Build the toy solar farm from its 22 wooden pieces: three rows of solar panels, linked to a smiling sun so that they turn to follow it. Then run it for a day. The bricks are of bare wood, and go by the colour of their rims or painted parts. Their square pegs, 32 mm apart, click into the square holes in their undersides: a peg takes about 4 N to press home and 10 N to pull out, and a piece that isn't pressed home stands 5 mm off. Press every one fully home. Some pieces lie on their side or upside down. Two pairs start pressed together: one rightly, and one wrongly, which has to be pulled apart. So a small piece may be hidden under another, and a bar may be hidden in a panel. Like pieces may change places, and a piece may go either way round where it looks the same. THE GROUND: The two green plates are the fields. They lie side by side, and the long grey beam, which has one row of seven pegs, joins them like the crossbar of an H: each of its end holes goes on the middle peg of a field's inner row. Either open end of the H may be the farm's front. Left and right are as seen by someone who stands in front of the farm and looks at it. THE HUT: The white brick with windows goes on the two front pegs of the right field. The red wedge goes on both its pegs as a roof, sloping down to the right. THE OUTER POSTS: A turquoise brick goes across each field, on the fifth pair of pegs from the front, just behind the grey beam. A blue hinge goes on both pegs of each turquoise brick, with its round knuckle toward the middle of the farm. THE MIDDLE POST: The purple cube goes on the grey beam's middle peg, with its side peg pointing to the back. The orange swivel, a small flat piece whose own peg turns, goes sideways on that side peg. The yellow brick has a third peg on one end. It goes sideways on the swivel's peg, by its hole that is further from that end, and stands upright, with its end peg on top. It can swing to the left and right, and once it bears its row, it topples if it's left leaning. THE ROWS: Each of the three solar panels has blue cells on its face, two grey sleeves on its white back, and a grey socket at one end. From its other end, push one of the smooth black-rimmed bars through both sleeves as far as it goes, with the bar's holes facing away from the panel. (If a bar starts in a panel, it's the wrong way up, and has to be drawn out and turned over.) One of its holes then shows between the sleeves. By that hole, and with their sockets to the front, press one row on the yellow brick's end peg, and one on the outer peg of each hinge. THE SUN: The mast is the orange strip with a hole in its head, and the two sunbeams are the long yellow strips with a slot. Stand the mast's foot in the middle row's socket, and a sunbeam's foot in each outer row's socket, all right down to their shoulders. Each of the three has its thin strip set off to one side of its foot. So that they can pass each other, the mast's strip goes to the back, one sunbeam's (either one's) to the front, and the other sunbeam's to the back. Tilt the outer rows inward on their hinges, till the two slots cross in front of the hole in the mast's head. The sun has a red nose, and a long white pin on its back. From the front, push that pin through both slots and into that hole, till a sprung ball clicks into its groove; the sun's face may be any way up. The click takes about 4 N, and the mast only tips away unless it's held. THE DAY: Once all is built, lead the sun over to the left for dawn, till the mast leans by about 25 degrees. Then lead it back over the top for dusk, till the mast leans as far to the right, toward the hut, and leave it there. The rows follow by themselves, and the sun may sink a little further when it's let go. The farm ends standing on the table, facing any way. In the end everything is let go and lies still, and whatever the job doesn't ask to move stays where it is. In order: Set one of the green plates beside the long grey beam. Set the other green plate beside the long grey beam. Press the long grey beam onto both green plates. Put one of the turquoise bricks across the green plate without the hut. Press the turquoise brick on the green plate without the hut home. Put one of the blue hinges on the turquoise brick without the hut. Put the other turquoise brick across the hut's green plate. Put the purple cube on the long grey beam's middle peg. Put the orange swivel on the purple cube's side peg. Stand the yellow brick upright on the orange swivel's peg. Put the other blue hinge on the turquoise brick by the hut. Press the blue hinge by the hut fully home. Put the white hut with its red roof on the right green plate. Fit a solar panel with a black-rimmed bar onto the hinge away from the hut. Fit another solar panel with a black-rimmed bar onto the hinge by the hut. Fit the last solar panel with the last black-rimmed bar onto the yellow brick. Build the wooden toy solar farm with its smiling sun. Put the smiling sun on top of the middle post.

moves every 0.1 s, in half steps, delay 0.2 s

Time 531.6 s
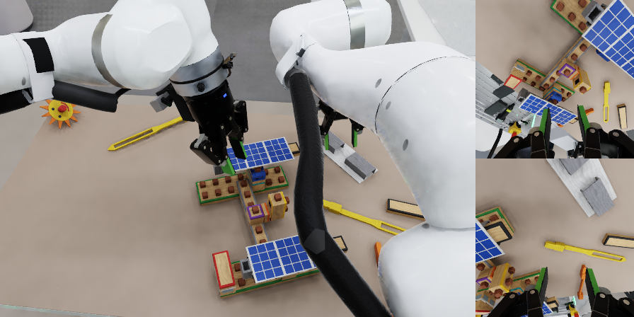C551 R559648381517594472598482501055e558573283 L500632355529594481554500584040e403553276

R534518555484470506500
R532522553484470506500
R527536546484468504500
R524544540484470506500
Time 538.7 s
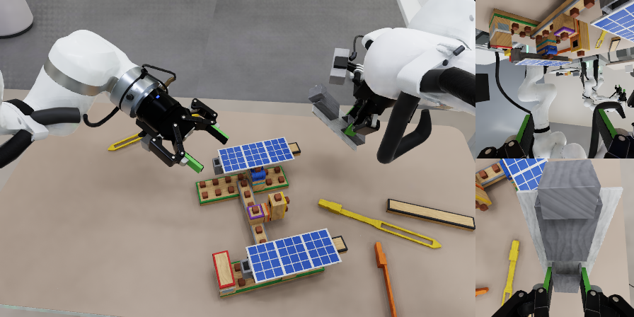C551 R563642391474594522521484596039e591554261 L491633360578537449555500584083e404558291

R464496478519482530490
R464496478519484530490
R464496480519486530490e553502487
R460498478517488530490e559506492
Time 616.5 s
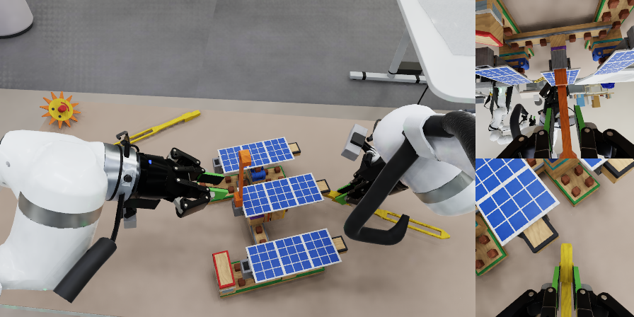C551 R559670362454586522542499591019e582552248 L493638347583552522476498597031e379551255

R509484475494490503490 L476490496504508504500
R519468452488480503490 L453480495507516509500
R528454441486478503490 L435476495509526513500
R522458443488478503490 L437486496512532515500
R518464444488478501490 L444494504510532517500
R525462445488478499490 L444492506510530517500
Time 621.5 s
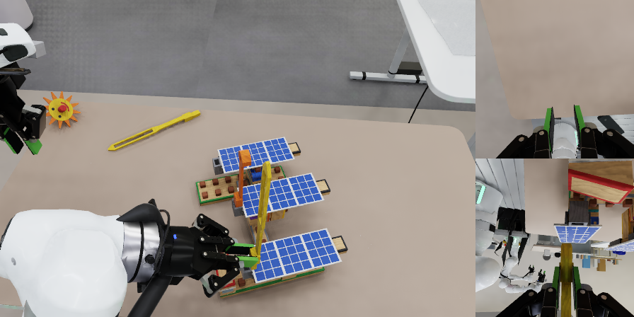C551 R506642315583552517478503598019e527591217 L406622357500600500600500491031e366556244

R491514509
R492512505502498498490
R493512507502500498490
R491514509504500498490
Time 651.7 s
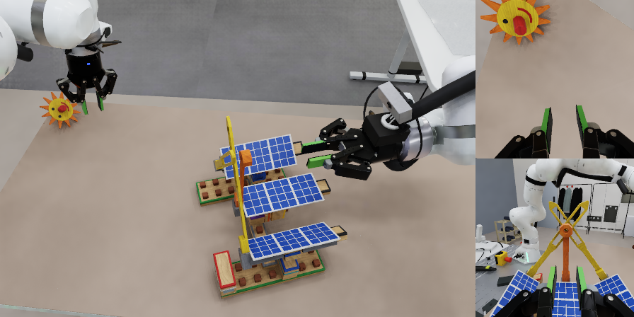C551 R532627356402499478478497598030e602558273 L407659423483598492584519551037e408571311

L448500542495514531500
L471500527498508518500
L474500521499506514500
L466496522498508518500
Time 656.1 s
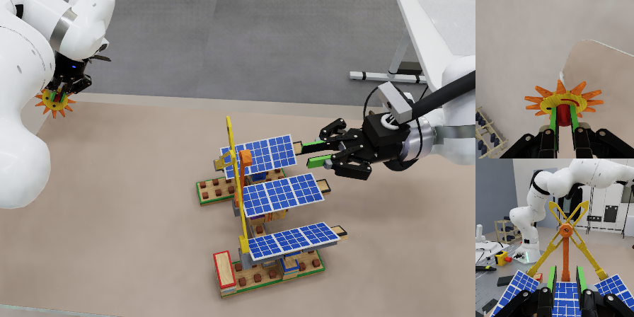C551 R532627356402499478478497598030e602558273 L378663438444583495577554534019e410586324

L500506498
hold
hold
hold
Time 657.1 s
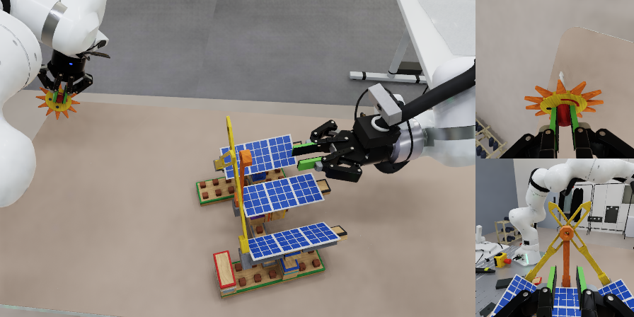C551 R526627355403499477478497597030e601558273 L383659433454588494585546526019e408579319

R447500489 L545488451493516469490
R467500493 L543482451495518466490
R490498499 L543482451495518468490
R506498503 L543484451495518470490
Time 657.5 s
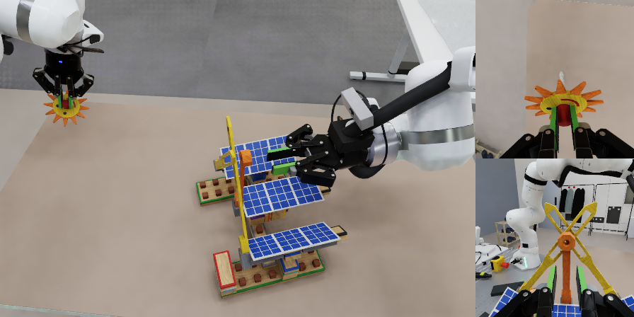C551 R515627352403498477477497597030e598558272 L392656423474596492596527512019e403569310

L545484451497520470490
L543482453499520468490
L541482452499518470490
L543482451501518470490
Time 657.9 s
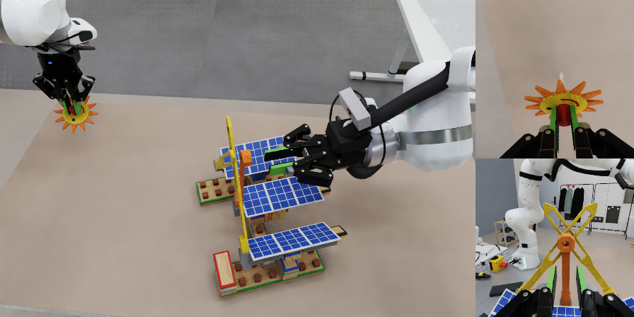C551 R515627353403499477477497597030e597557272 L402651412495599491600505497019e399562301

L547482453503520470490
L543482451503520472490
L541482452503518472490
L545482453505518471490
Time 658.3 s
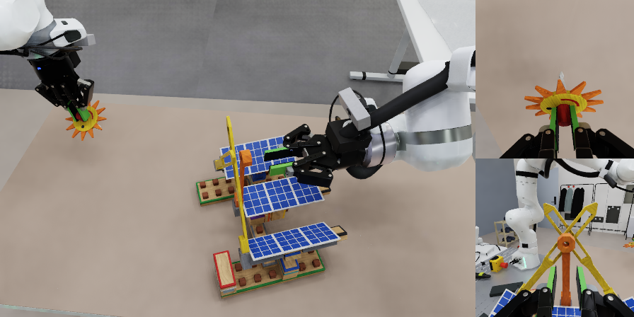C551 R514627353403499477477497597030e597557272 L411647402515598491597484482019e395557291

L543480453505518471490
L543480453507518473490
L545480453507518473490
L545480451509516473490
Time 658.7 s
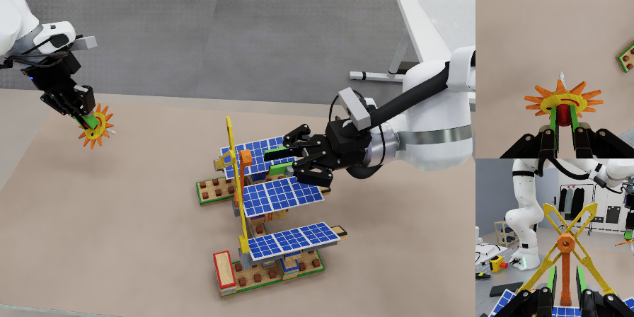C551 R514627353403498477477497597030e597557272 L420643392533594490588466468019e392553281

L543480453509516475490
L543480453509516475490
L543480453509516475490
L543480453511514475490
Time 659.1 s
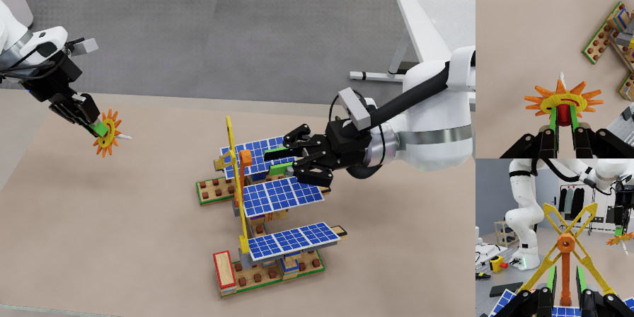C551 R514627353403498477477497597030e597557272 L429638382549587491576453455019e389551271

L543478453514514476490
L543478453514512476490
L543480453512512477490
L541480454514512476490
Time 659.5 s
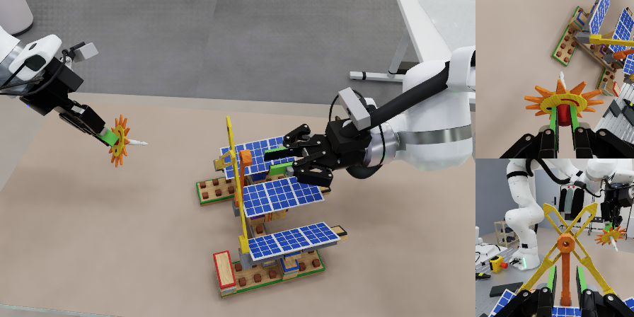C551 R514627353403498477477497597030e597557272 L439634371562578491561445443019e385551262

L544478455514512478490
L543478453516510478490
L543478453516510478490
L541480454516508478490
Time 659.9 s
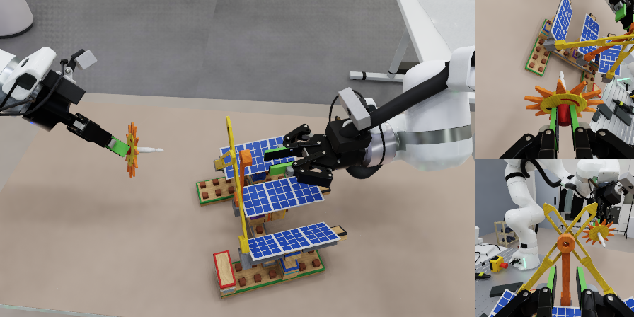C551 R514627353403498477477497597030e597557272 L448629361573568492546442432019e380551253

L542478456516506480490
L544478455516506482490
L543480453516506482490
L526488475509502489490
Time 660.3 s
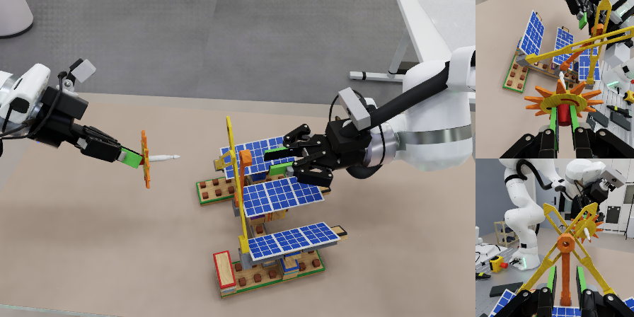C551 R514627353403498477477497597030e597557272 L457625351582557494532445423019e375553244

L522490482507502491490
L528486481511504491490
L534484474511502489490
L516494484505500493490
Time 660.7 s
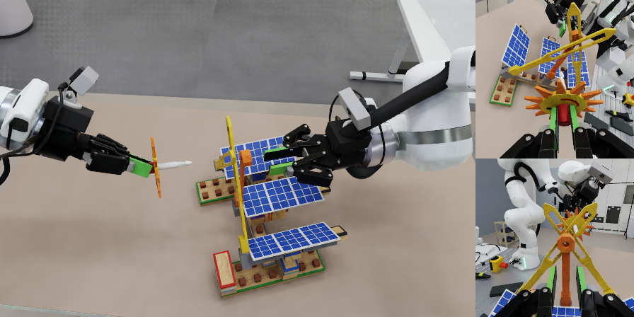C551 R514627353403498477477497597030e597557272 L463622345586551495525449418019e370556239

L516496494504500496490
L520494502
L524496504
L519498504502500498490
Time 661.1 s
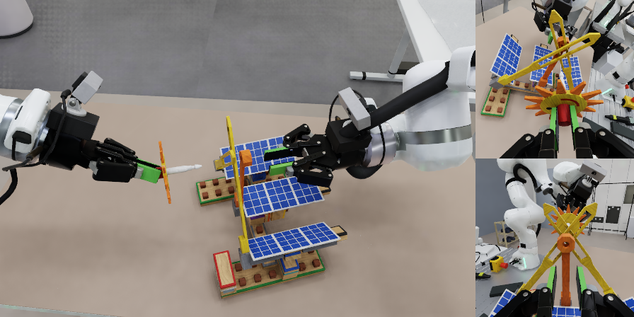C551 R514627353403498477477497597030e597557272 L467621342588547496522452415019e368557237

L515496505
L516496502
L518496502
L514496503502500498490
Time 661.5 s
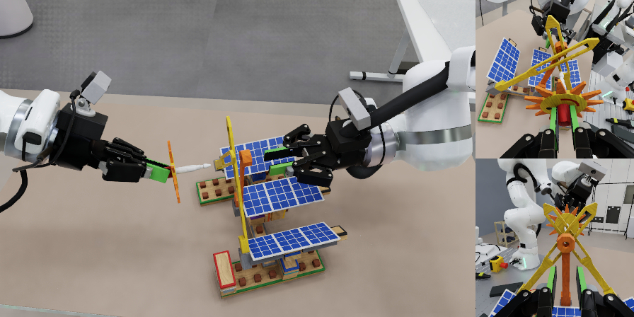C551 R514627353403498477477497597030e597557272 L471620341589546496522452415019e368556238

L508498503
L502498504
hold
hold
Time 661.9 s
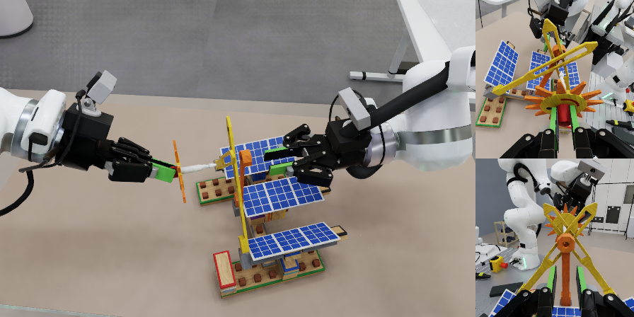C551 R514627353403498477477497597030e597557272 L473620341589546497521452415019e368556239

hold
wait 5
R475502492 L509500505
R454502487 L517500508
R457504488 L515500509
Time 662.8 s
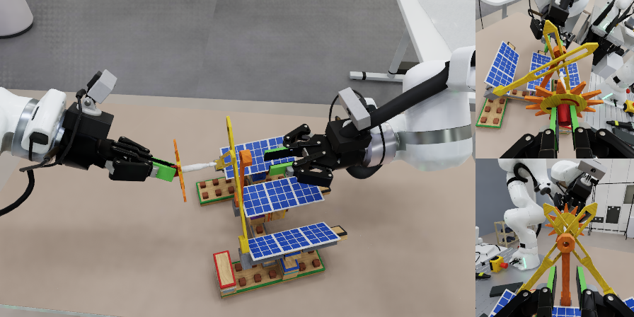C551 R514627352403498477477497597030e597557272 L473620342589546497521453415019e369556240

R471502495 L511500505
R481498496 L508498501
R483502494 L508500501
R483502496 L510500503
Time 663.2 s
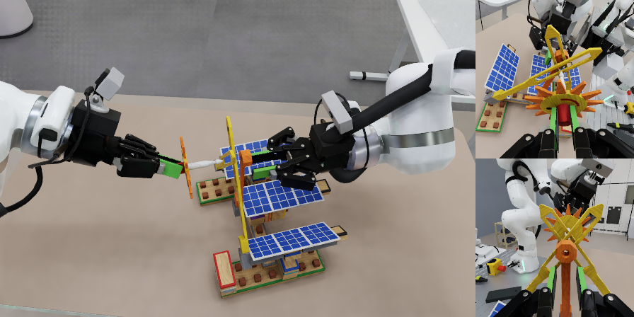C551 R506627351403498477477498597030e595557272 L476620343589545497521453415019e370555242

R490500497 L510500503
R490500497 L516500502
R492502497 L517500504
L510500503
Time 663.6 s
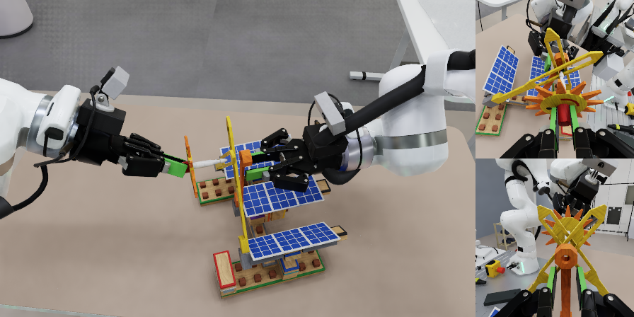C551 R503627350403498477477498597030e595557272 L478620344589545497521452415019e370554243

R500500498500502500491 L508500501
R500500498500502500492 L510500501
R500502498500502500494 L510500501
R500500500500500500478 L508500503
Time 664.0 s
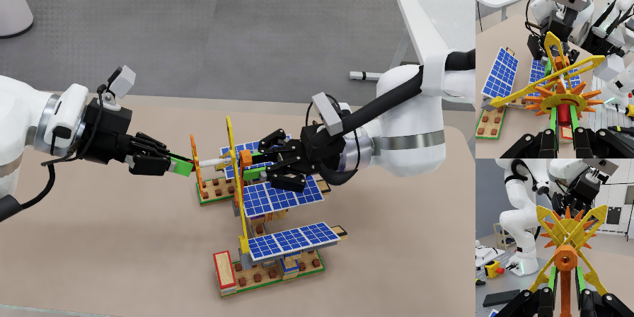C551 R503627350403498477477498597025e594557271 L480620344589545497521452415019e371554245

R500500500500500500478 L506500501
R500500500500500500481 L508502499
R500500500500500500487 L508502495
R500500500500500500487 L504502496
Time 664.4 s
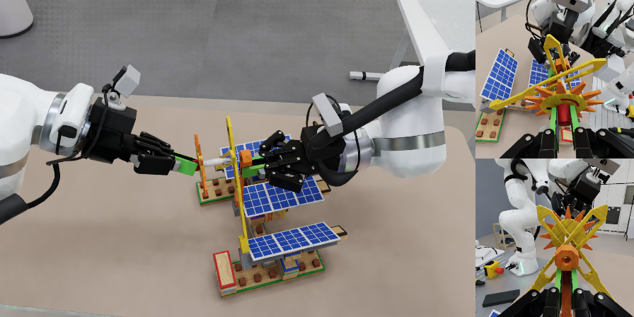C551 R502627350403498478478498597013e594557271 L482620345589546497521452415019e372554246

R500500500500500500487
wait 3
L504498500
L508498501
L512498503
L515500505
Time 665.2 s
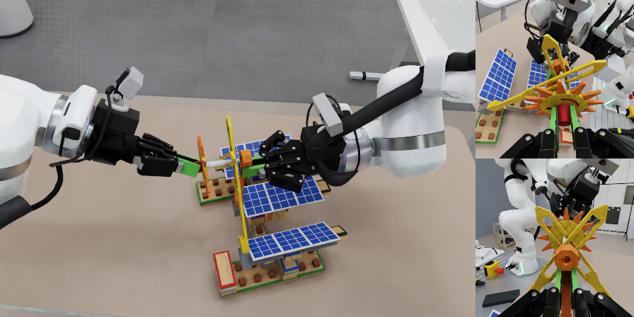C551 R503627350403498478478498597013e594557271 L483620344589546497521453414019e372553246

L517502506
L519502506
L513500505
L512500503
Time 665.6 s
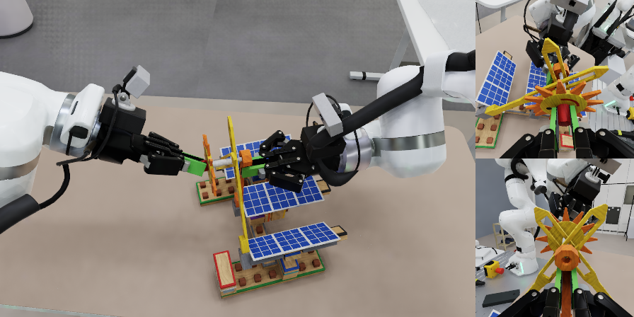C551 R503627350403498478478498597013e594557271 L486620345589546497521453415019e374553248

L512500503
L510500503
L512500503
L514500503
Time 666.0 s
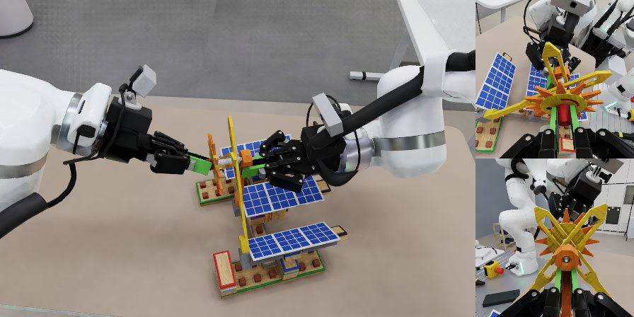C551 R503627350403498478478498597013e594557271 L488620345589546497521453415019e375552249

L514500503
L508500503
hold
hold
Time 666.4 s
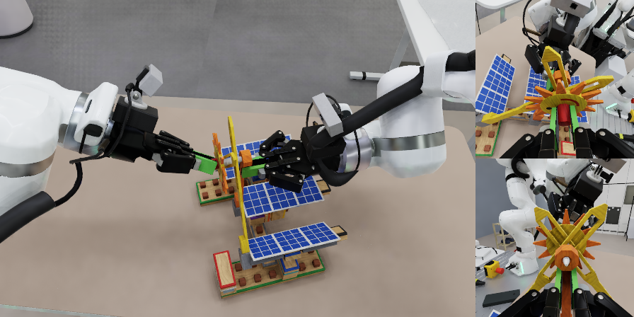C551 R502627350403498478478498597013e594557271 L490620346589546497521453415019e376552251

hold
R502500502
R504500502 L502500502
R504500502
hold
R502500500500500500517
R502500500500500500517
R502500500500500500517
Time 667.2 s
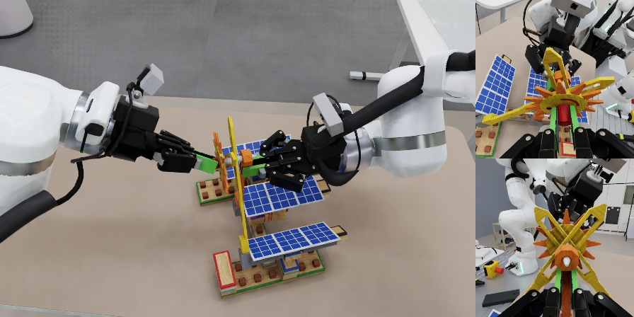C551 R503627350403498478478498597013e594557271 L490620346589546497521453415019e376552251

R500500498500500500508
R510500499
R520500502
R541500508
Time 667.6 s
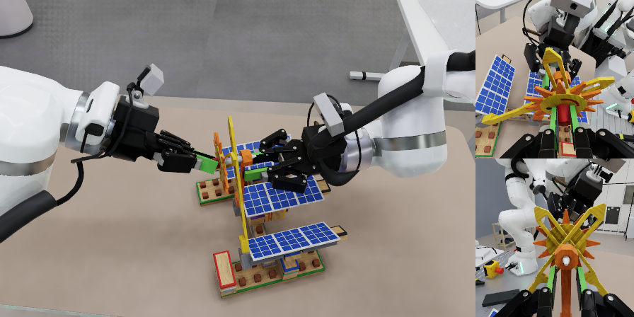C551 R503627350402498478478498598030e595557271 L490620346589546497521453415019e376552251

R553500511
R562500514
R562500516
R562502516 L497500508
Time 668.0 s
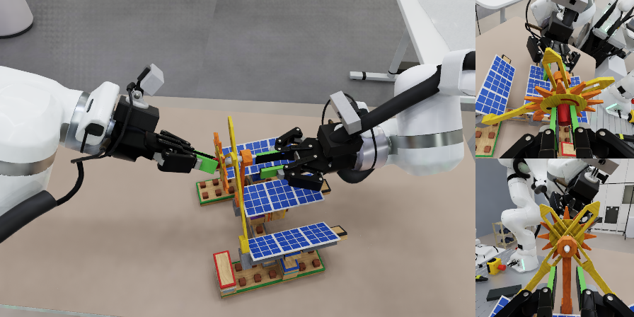C551 R512627352402498478478498598030e597557271 L490620346589546497521453415019e376552251

R564500516 L496500517
R537500508 L492500525
R508498503 L493500527
R490502499 L490502537
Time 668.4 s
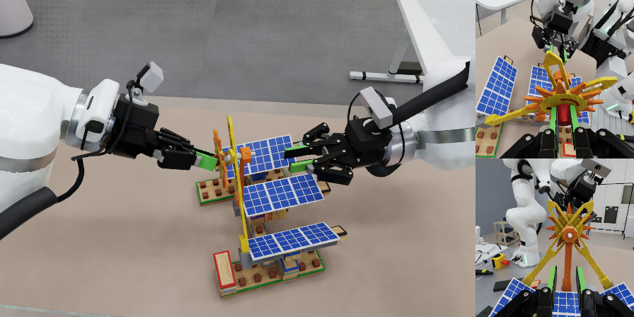C551 R525627355402498478478498598030e600558273 L490620348589545497521452415019e377552252

R494502501 L488506543
R502500502 L487510550
R500498502 L487510546
L488510541
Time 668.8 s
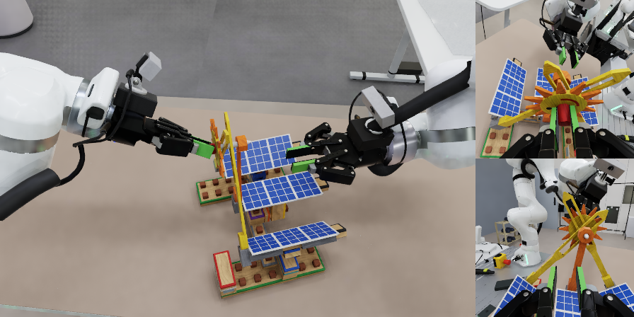C551 R525627355403498478478498597030e601558273 L488621356589545497521452415019e380551257

L489510533
L493508527
L493504515
L495504513
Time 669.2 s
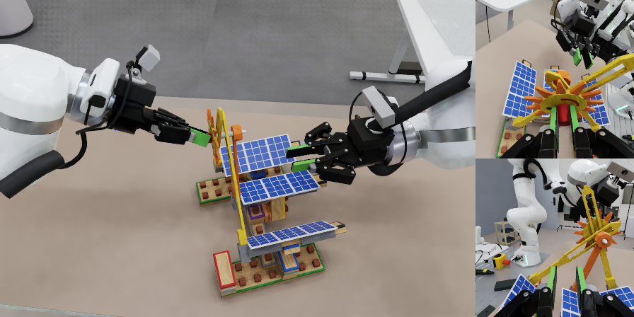C551 R525627355402498478478498598030e601558273 L486623364589545497521452415019e384551263

L493506513
L493508515
L495506513
L495504513
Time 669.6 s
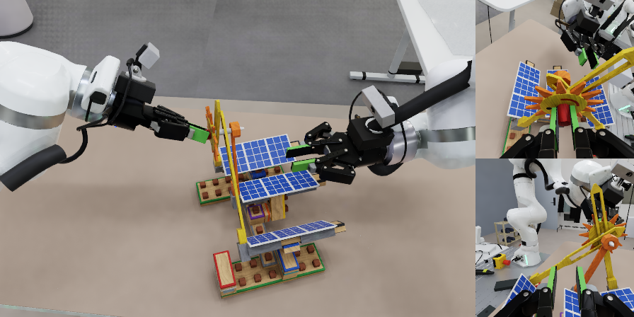C551 R525627355402498478478498598030e601558273 L485624367589546497521453415019e386551266

L495506515
L495504511
L498502504
hold
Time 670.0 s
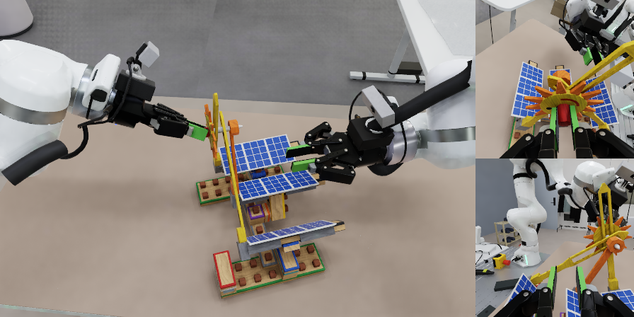C551 R525627355402498478478498598030e601558273 L485625369589546497521453415019e387551268

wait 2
L499496492
L501494486
L504490478
L506490475
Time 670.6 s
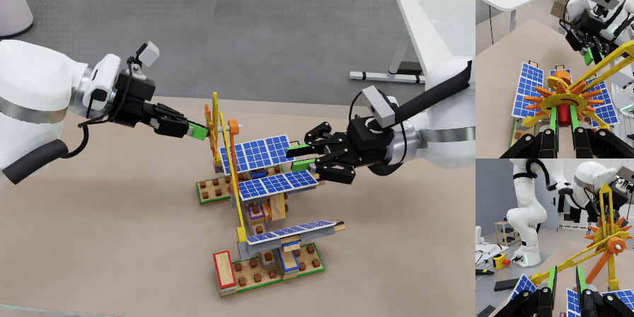C551 R525627355402498478478498598030e601558273 L485625369589545497521453415019e387551267

L507488467
L508486459
L507486455
L507490455
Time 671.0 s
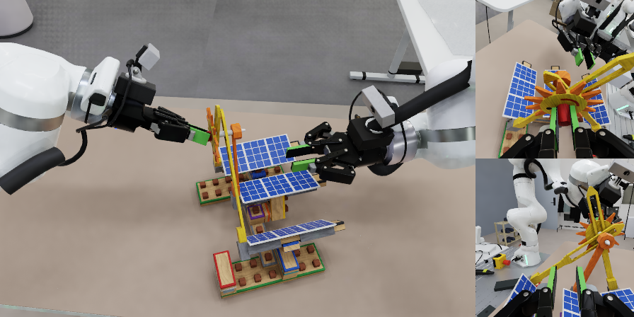C551 R525627355402498478478498598030e601558273 L486623363589545497521452415019e384551263

L507492455
L509494455
L509496455
L509498455
